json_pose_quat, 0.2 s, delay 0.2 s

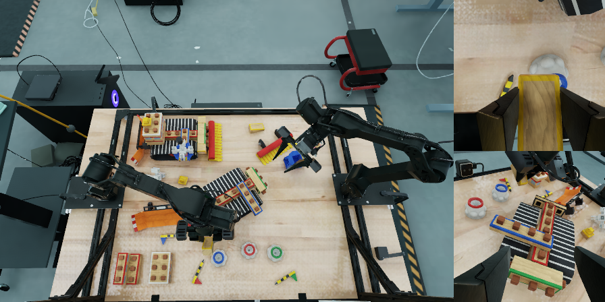R 35 -164 213, -51 73 -46, 70 66 27, 51. L -187 73 99, -33 -10 -94, -1 -99 11, 31. Camera -304 19 1016, 43 -1 -90, -1 -100 0
{"right": {"position": [0.035, -0.164, 0.213], "rotation": [0.417, -0.270, -0.811, -0.309], "gripper": 0.051}, "left": {"position": [-0.187, 0.073, 0.099], "rotation": [0.052, 0.984, -0.015, -0.169], "gripper": 0.031}}

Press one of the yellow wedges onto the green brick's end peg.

{"right": {"position": [-0.020, -0.120, 0.254], "rotation": [0.260, -0.053, -0.919, -0.293], "gripper": 0.052}, "left": {"position": [-0.172, 0.045, 0.127], "rotation": [0.001, 0.921, 0.205, -0.333], "gripper": 0.000}}
